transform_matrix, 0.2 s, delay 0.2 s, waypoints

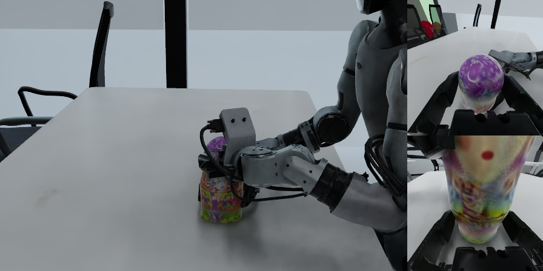R 288 20 29, 25 95 -16, 97 -26 -2, 76. L 291 17 112, 39 -88 -26, -91 -41 0, 67. Camera 247 907 460, 8 -94 -32, -100 -8 0
right matrix: 0.060 0.966 0.251 0.288 0.150 -0.257 0.955 0.020 0.987 -0.020 -0.160 0.029; gripper: 0.076
left matrix: 0.106 -0.914 0.392 0.291 -0.234 -0.406 -0.883 0.017 0.966 0.002 -0.257 0.112; gripper: 0.067

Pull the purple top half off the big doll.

right matrix: 0.060 0.963 0.261 0.289 0.145 -0.267 0.953 0.020 0.988 -0.019 -0.155 0.028; gripper: 0.035
left matrix: 0.107 -0.916 0.388 0.290 -0.228 -0.402 -0.887 0.017 0.968 0.007 -0.252 0.128; gripper: 0.028
